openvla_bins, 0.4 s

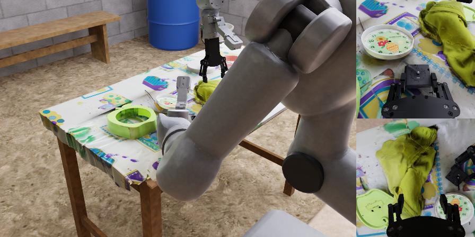R 125 -147 1248, 10 93 35, -86 25 -43, 68. L 31 -3 1232, 12 -9 99, 99 3 -12, 47. Camera 658, 0 -86 -52

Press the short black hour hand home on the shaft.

136 122 135 127 129 127 255 128 129 128 128 128 128 12
